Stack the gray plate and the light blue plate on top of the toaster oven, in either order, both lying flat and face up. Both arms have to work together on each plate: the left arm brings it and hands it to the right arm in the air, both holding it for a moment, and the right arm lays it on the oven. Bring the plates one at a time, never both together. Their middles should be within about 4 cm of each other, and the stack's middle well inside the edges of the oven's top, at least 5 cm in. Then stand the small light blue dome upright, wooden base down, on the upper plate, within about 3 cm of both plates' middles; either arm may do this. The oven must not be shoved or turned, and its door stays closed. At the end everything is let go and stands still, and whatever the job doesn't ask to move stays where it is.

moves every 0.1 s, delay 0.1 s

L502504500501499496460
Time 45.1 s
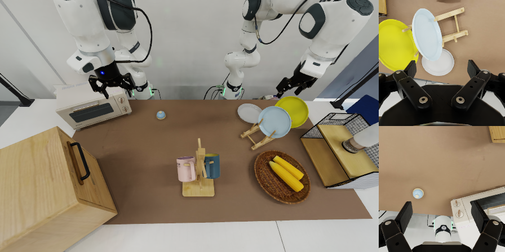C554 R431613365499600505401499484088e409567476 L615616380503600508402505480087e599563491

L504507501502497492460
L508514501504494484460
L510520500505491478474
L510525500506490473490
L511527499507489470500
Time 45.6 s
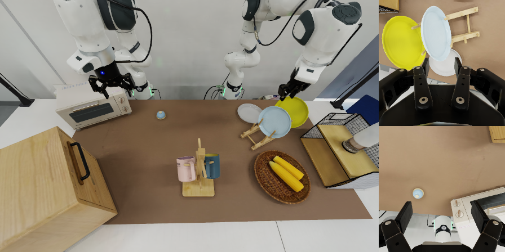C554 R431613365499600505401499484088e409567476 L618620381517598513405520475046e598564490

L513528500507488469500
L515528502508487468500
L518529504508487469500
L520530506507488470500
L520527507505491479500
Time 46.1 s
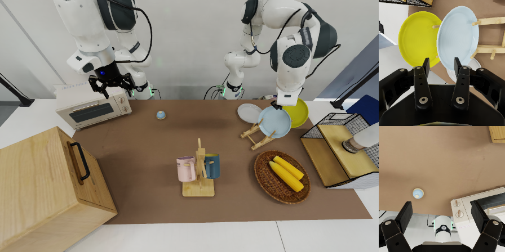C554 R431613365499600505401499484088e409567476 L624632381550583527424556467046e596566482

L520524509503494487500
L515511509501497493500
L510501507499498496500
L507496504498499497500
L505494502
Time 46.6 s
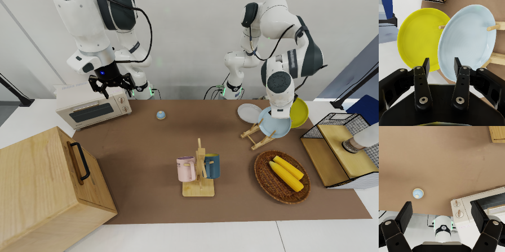C554 R431613365499600505401499484088e409567476 L628641383558574534434567466046e596568476

L504494502
L504495502
L503496503
L502497503
L501499502
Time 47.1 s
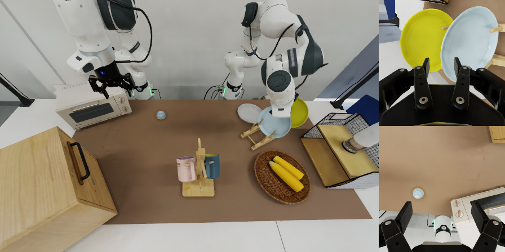C554 R431613365499600505401499484088e409567476 L629639383560573533436568465046e596567477

hold
hold
hold
hold
hold
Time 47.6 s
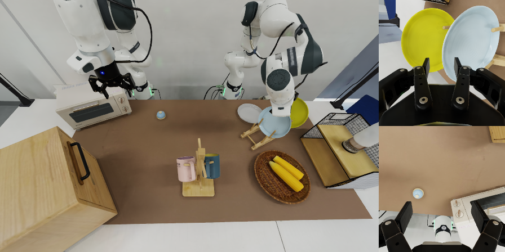C554 R431613365499600505401499484088e409567476 L629639384560573533436568464046e596567478

hold
L507508502
L513517506
L516520509
L516520511501499500500
L512515510
L508510508
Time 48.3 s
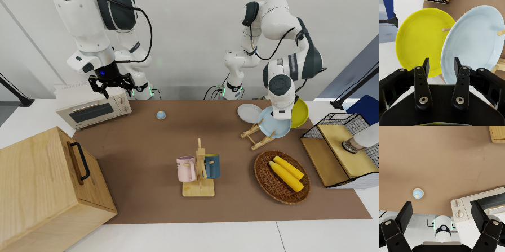C554 R431613365499600505401499484088e409567476 L634645386559573534436568464046e597567478

L504505506499500500460
L502502504499500500460
L501500503499500500460
L500499502500500500470
L500499502500500500486
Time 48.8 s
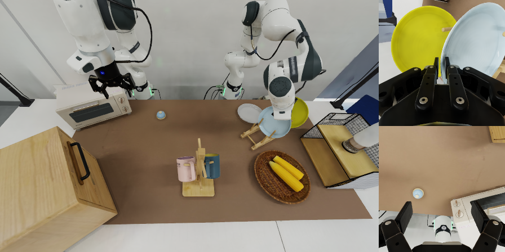C554 R431613365499600505401499484088e409567476 L636648387559573534436568464010e597566479

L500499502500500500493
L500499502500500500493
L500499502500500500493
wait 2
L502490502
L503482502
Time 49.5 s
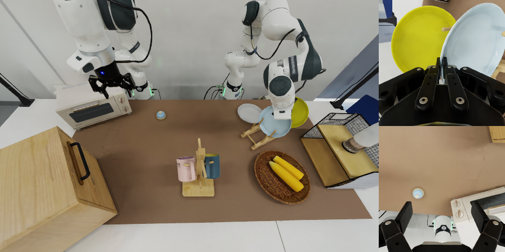C554 R431613365499600505401499484088e409567476 L636647387559573533436568464007e597566480

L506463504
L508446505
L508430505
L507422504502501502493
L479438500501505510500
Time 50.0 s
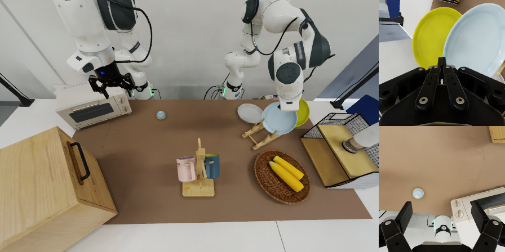C554 R431613365499600505401499484088e409567476 L638633389560573532437568462001e597565484

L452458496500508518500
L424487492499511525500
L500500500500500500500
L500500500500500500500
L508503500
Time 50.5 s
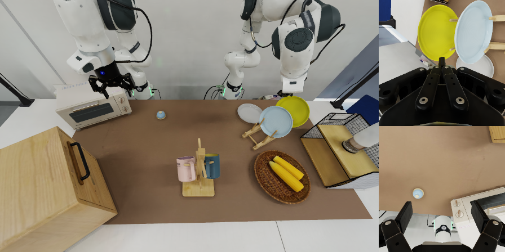C554 R431613365499600505401499484088e409567476 L629620389553581526428559463000e596563490

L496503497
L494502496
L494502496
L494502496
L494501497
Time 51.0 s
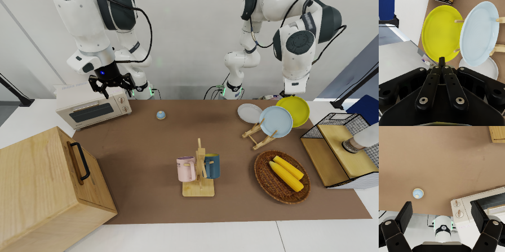C554 R431613365499600505401499484088e409567476 L631620390553580526429560463000e597563490

L496501497
L497500497
L499499497
L499499497
L500500498
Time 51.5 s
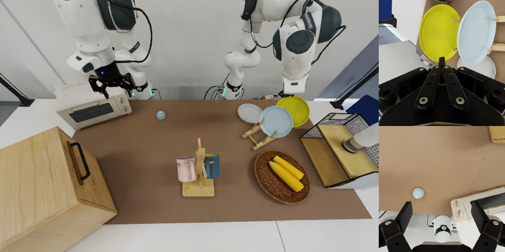C554 R431613365499600505401499484088e409567476 L629621389552581526428558463000e596563490

hold
hold
hold
hold
hold
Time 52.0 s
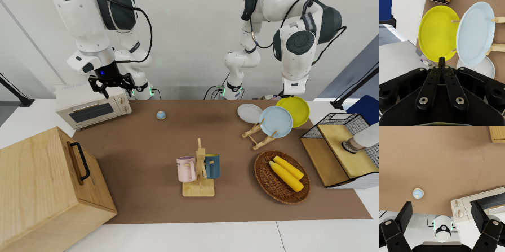C554 R431613365499600505401499484088e409567476 L629621389552581526428558463000e597564489

L500499502
L500499502
L498511496502499498540
L496523490503498496540
L498545485505497493540
L501561481505495491527
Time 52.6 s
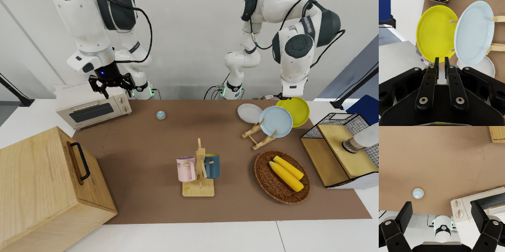C554 R431613365499600505401499484088e409567476 L628624388552581528428559464019e597564487

L513562489503496491514
L524556498501497492500
L526540505499499494500
L525525510497499496500
L521514510496500496500
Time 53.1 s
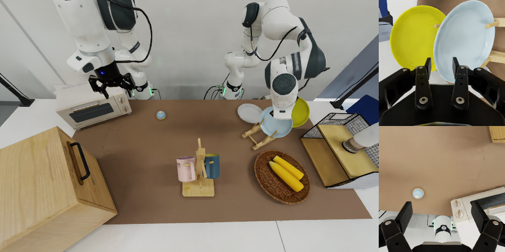C554 R431613365499600505401499484088e409567476 L632645385555576536432565467040e597567477

L518510510496500496500
L513505509496500496500
L510502507496500496500
L508500506495501496500
L507499505495501496500
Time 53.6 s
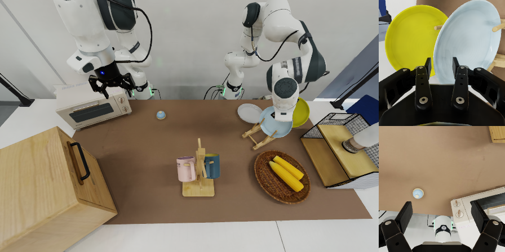C554 R431613365499600505401499484088e409567476 L635649386555575536432565466040e598567477

L507499506496500497500
L507499506496500497500
L506500506497500497500
L504501505
L502501503
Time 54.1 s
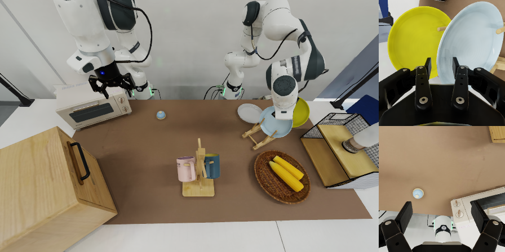C554 R431613365499600505401499484088e409567476 L636648387557575533434566464040e598566479

hold
hold
hold
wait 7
L503500498500500499490
L507499498500500498490
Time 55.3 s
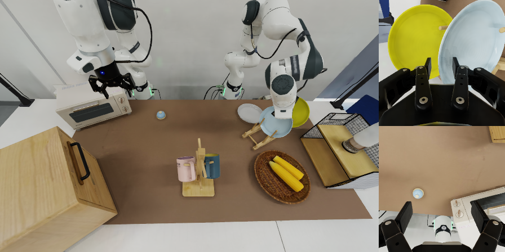C554 R431613365499600505401499484088e409567476 L637648388558575533434566464040e598566481

L506499498500500499472
L504500498500500499481
L502501498500500500482
L501501498
hold
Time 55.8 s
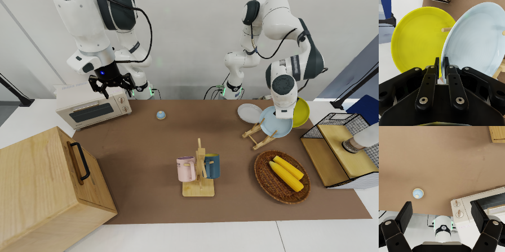C554 R431613365499600505401499484088e409567476 L638648388559574533435567464011e598566481

hold
hold
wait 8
L499500501501500500488
L499500501501500500488
L499500501501500500488
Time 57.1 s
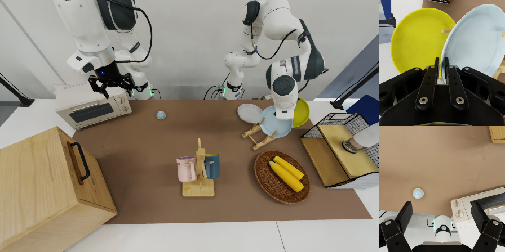C554 R431613365499600505401499484088e409567476 L639648387559574533435567464009e598566480

L499500501501500500493
L499500501501500500493
L499500501501500500493
hold
hold
hold
hold
hold
hold
hold
hold
L500500502
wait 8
L501493502
L502486502
L503471502
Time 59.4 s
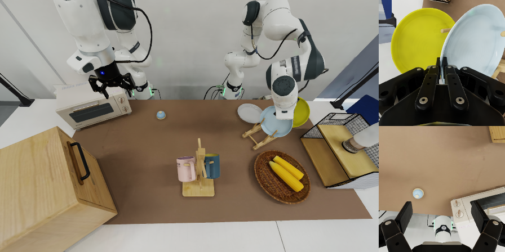C554 R431613365499600505401499484088e409567476 L638647388559574534435568465007e598566480

L504458501
L505443500
L506433499496501500493
L497429498495502503493
L489429497495503506493
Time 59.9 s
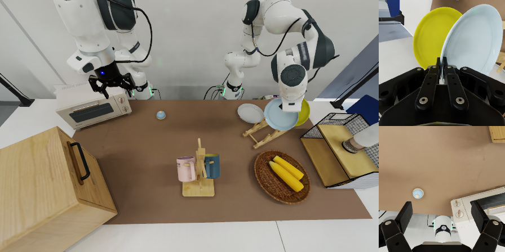C554 R431613365499600505401499484088e409567476 L640633390558573536435568466006e598565482

L460453494493506513493
L433479490492508521493
L414500488492510525493
L407510488492511527493
L407514486491511528493
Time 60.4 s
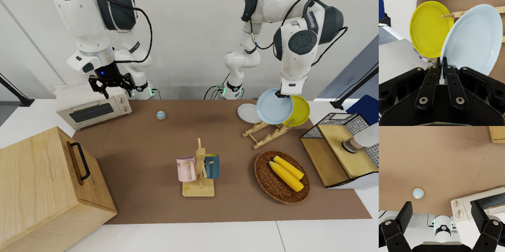C554 R431613365499600505401499484088e409567476 L621622389545585528421553469006e596564487

L408514485490511528493
L409514486489511528493
L409515488489510528493
R509504505499503496462 L409515489489510528493
R519508510499506493462 L409514490489509528493
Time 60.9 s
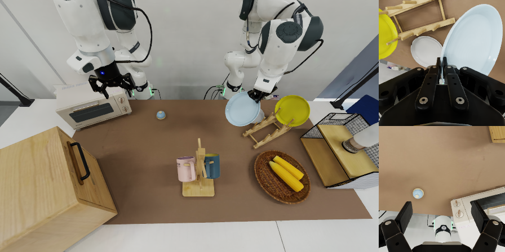C554 R431613365499600505401500484087e409567477 L585629384515597518404519480006e594564489

R537516521498512486463 L409514490489509528493
R550522531496517481479 L410514490489509528493
R558526541495521478495 L410513490490508529493
R561528548495524476500 L410513490490508529493
R559529551495524477500 L416512489491507527493
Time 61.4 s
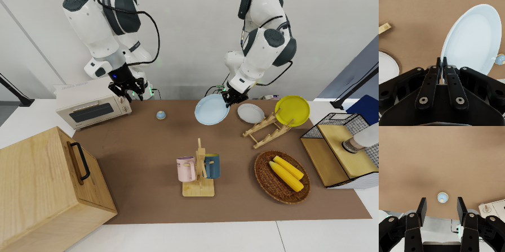C554 R449620370521598502402521498049e410566486 L549637382482598511402482495006e593564490

R557530551495524477500 L422512487491506525493
R544526544496521482500 L433510486492504521494
R532522537497518486500 L443507486493503519494
R516514525497512492500 L464502487495500513494
R506507515498508496500 L481498488496498508494
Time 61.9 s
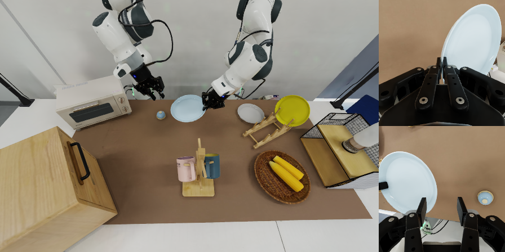C554 R469629384545589491413546518049e412565506 L522643381456590509411456508006e591565487

R501502508499505498500 L493495489496496505494
R501499504499504498500 L496492489496495503494
R502499502499503498500 L497492490496495503494
R502499502499503498500 L497493491497495503494
R502499502 L498494494498496502494
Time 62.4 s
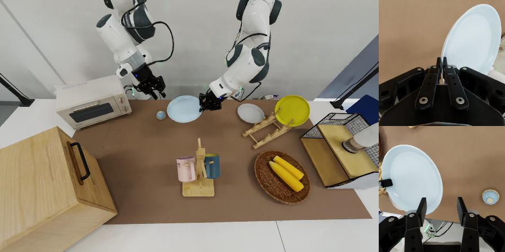C554 R469630386546588488415548521049e412565511 L519643379453588507413452509006e590565486

R501498502 L500496497499497501494
R501499502 L501497499
L502498501
L502499502
L502499502
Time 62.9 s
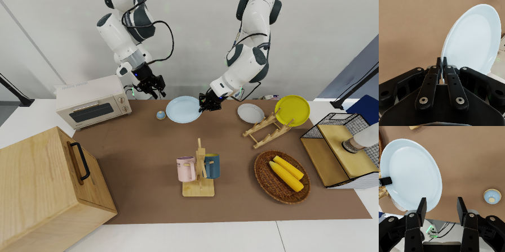C554 R469630387547587487416549523049e412566513 L518642377451587505413451509006e590565486

hold
hold
hold
hold
hold
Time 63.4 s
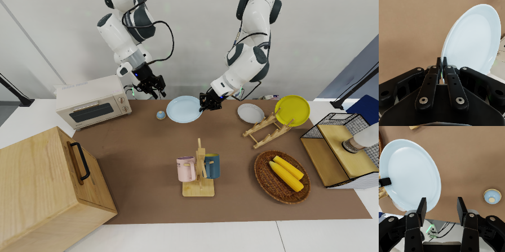C554 R470630387547587487416549523049e412566513 L519642378451587505413451507006e590565487

R506510499501500498480
R511519498501500495480
R516531498501500492481
R519540498501499491500
R516537497500498493500
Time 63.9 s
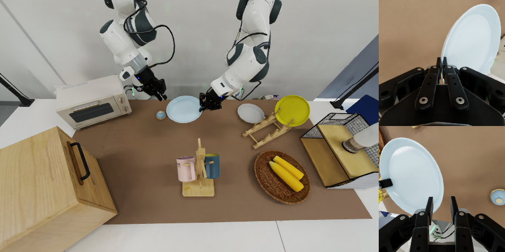C554 R473635387552585487419553525029e412565512 L519642378451587505413451507006e590565487

R513530497500497496500
R511521496499497498494
R510515496499497499494
R507509497499497499494
R504505497499497499500
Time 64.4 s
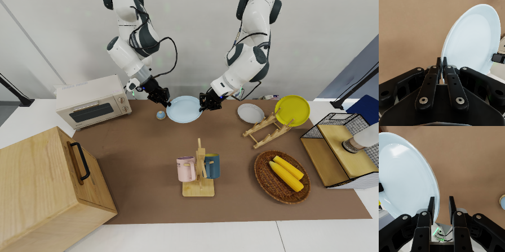C554 R478645387556582488422557526024e411565508 L519642378451587505413451507006e590565487

R502502497498497499500
R501501497498497500500
R501501498498497500500
R501502498
R501502498
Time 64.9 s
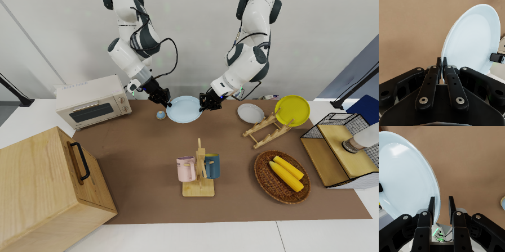C554 R478645387556582488422557525024e411565507 L519642378451587505413451507006e590565487

R500501499
R500501499
hold
hold
hold
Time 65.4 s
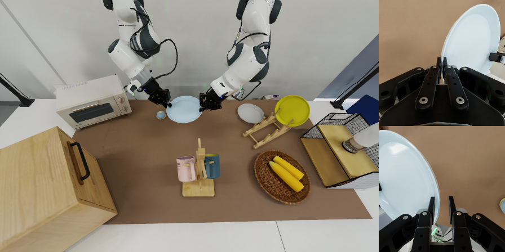C554 R478646386556582488421557523024e411565507 L519642378451587505413451507006e590565487

hold
R500499500501500500476
R500499500501500500476
R500499500501500500476
R499499500501500500492
R499500500501500500495
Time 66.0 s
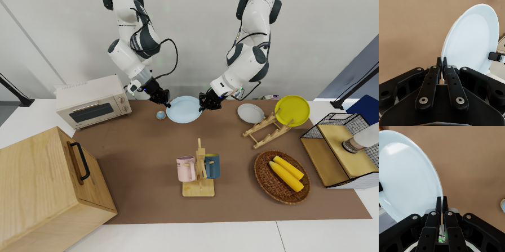C554 R479646386557582488422558523005e411565507 L519642378451587505413451507006e590565487

R499500500501500500495
R499499500500500500495
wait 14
L502501500500500500540
L502500499500500500540
L502500499500500500540
L499500501500500500529
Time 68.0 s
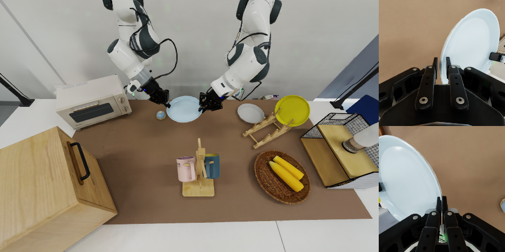C554 R478646386557582488422558523004e411565507 L520642377451587505413451507023e590565486

L501489502499501500516
L505479502
R494500504 L527475500499499500500
R486500506 L549475498499495499500
R468500513 L570486507499492499500
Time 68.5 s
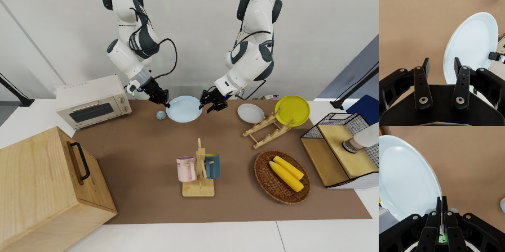C554 R478645386557581488422558523004e411565507 L524638376452587504413451506046e591564488

R451500518500501501496 L581497517499490499500
R433499524 L581511536499489499500
R423498529499502502496 L578521551499489498500
R416497534498502503496 L573526562498489498500
R414497537498501503496 L571528566497488498500
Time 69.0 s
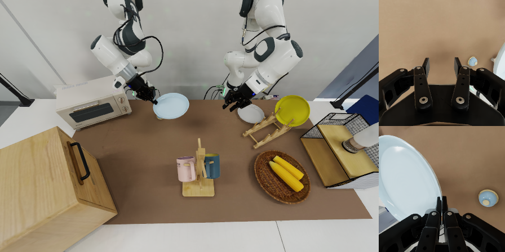C554 R458645392556582489421557524004e409566516 L554639380453588500412453491046e596563499

R413497538498501503496 L571529565496488498500
R414497538498501502496 L571530564495487498500
R414498536 L571530563495487498500
R415499535498501502496 L570531562495487498500
R416499533 L569531560495488498500
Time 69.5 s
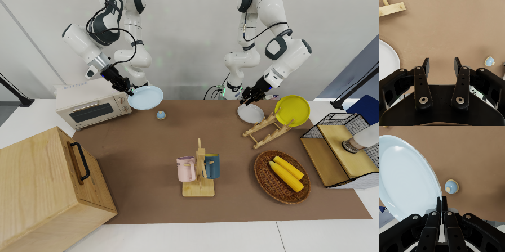C554 R423643405553584488420554525004e409570530 L583649401456590494414456476046e597563521

R416499532499501502496 L568531559495488498500
R416498531499501502496 L568531557494488497500
R416496529 L567531556494488497500
R415494528499501502496 L566530554494488497500
R413494526500500503496 L565530553495489497500
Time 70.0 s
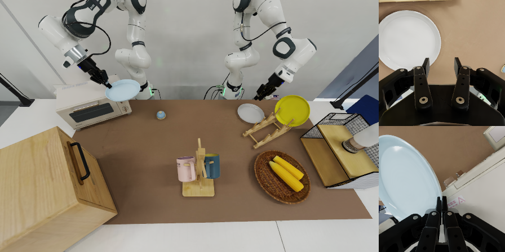C554 R390643418551585485419553526004e410572534 L613660422460591487418459461046e593568537

R411495525 L564531551495489497500
R410496523501500502496 L563533549495489497500
R409498521501500502496 L545547536495491497500
R409500521 L528561523496493498500
R427513515502499502496 L506561507497497498500
